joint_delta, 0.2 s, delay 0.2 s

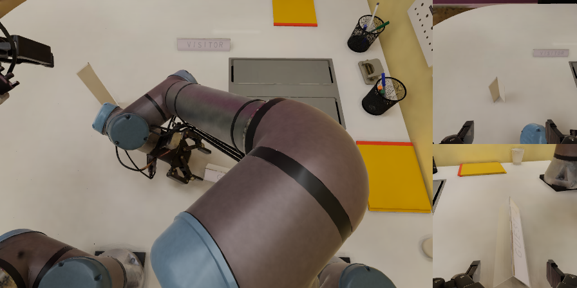R joints 134 -55 91 -79 -114 -21, 307 51 52, -18 -76 -63, -97 23 0, 83. L joints 72 -127 113 -104 -80 -195, 372 345 425, 49 2 -87, 0 -100 -2, 88. Camera 76 2 765, 39 2 -92, 2 -100 -1

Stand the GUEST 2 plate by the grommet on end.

R482507572469466513499 L500500500500500500499
